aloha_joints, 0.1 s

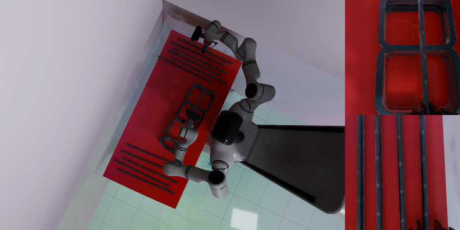R joints 29 74 -98 -44 -119 -82 163, 313 -507 18, -1 -5 -100, -2 -100 5, 27. L joints -53 -108 122 110 123 101 -170, 211 21 79, -1 -20 -98, -100 9 -1, 11. Camera 302 68 1326, 2 -4 -100, -91 -42 0
[-0.918, -1.891, 2.136, 1.911, 2.152, 1.767, -2.961, 0.17, 0.510, 1.298, -1.710, -0.760, -2.081, -1.423, 2.850, 0.42]

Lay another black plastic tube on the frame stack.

[-0.890, -1.895, 2.162, 1.891, 2.174, 1.736, -2.943, 0.00, 0.511, 1.310, -1.713, -0.741, -2.085, -1.405, 2.842, 0.29]
